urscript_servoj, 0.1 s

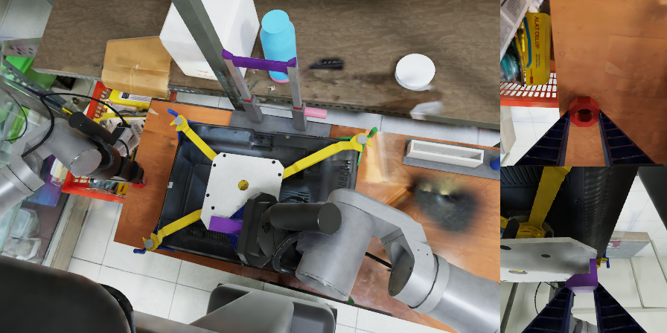R joints -30 -59 46 -139 -65 56 71, 201 -2 212, 1 62 -78, -100 1 -1, 28. L joints -22 58 -37 -92 56 72 58, 287 342 15, 0 0 -100, 4 -100 0, 38. Camera 179 -173 854, 22 23 -95, 18 -96 -20
servoj([-0.5256, -1.0240, 0.8092, -2.4300, -1.1299, 0.9813, 1.2352]) # right
rq_move(186) # right
servoj([-0.3791, 1.0178, -0.6516, -1.6127, 0.9814, 1.2582, 1.0062]) # left
rq_move(162) # left

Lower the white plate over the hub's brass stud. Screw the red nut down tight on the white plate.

servoj([-0.5159, -1.0117, 0.8219, -2.4219, -1.1108, 0.9757, 1.2342]) # right
rq_move(255) # right
rq_move(255) # left
